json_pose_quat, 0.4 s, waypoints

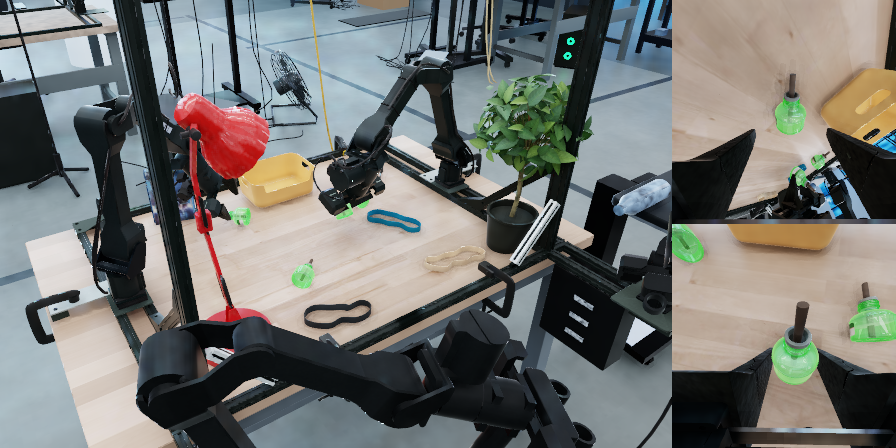R 14 -98 48, 48 12 -87, 17 -98 -4, 46. L 166 145 71, 1 -50 -86, 70 -61 37, 80. Camera -1011 598 784, 71 -46 -53, -55 -83 -1
{"right": {"position": [0.014, -0.098, 0.048], "rotation": [0.041, -0.964, -0.077, -0.250], "gripper": 0.046}, "left": {"position": [0.166, 0.145, 0.071], "rotation": [0.243, 0.893, 0.367, -0.093], "gripper": 0.080}}

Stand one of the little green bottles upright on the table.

{"right": {"position": [0.023, -0.094, 0.050], "rotation": [0.048, -0.935, -0.088, -0.340], "gripper": 0.036}, "left": {"rotation": [0.243, 0.894, 0.365, -0.092]}}
